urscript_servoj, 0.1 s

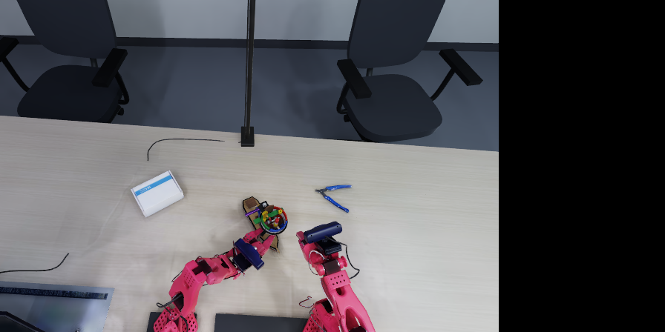R joints -21 -52 45 53 11, 191 -117 131, 65 24 -72, -61 -40 -68, 18. L joints 47 27 37 -66 90, 228 -43 98, 70 -72 3, -71 -70 -4, 10. Camera -105 24 878, 57 0 -82, 4 -100 3
servoj([-0.3741, -0.9123, 0.7895, 0.9298, 0.1867]) # right
rq_move(215) # right
servoj([0.8190, 0.4775, 0.6438, -1.1521, 1.5637]) # left
rq_move(232) # left

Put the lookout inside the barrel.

servoj([-0.4207, -0.8973, 0.7659, 0.8574, -0.1801]) # right
rq_move(255) # left
